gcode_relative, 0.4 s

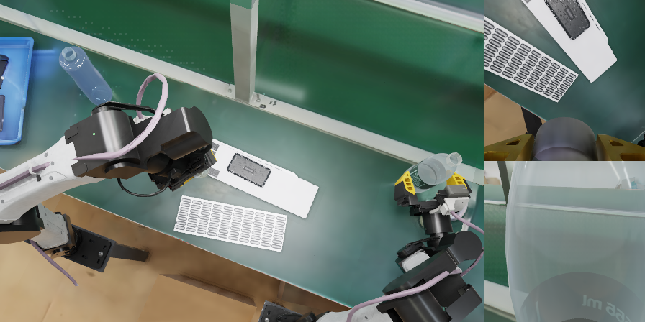R 431 -447 116, 92 39 -2, 39 -92 -2, 93. L 224 21 307, 23 -29 -93, 71 -60 36, 32. Camera 74 -122 1031, 25 9 -96, 35 -94 0

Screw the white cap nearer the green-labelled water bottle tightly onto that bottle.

T1 G91 G1 X-0.1 Y0.1 Z-0.7 A0.1 B0.2 C0.0 S94.0
T2 G91 G1 X0.0 Y0.0 Z0.0 A0.0 B0.0 C0.0 S0.0
